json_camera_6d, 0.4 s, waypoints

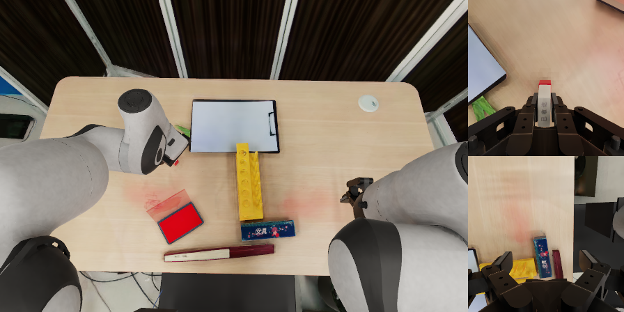R 233 137 552, -2 37 93, -5 93 -37, 85. L -206 0 868, 0 35 94, -57 77 -29, 15. Camera 867, 0 -37 -93
{"right": {"position": [0.233, 0.137, 0.552], "rotation": [0.999, 0.054, 0.002, -0.049, 0.926, -0.374], "gripper": 0.085}, "left": {"position": [-0.206, 0.000, 0.868], "rotation": [0.818, 0.539, -0.200, -0.575, 0.765, -0.290], "gripper": 0.015}}

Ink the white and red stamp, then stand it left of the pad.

{"right": {"position": [0.233, 0.137, 0.552], "rotation": [0.999, 0.054, 0.002, -0.049, 0.926, -0.374], "gripper": 0.085}, "left": {"position": [-0.095, 0.074, 0.783], "rotation": [0.818, 0.538, -0.206, -0.576, 0.760, -0.301], "gripper": 0.000}}
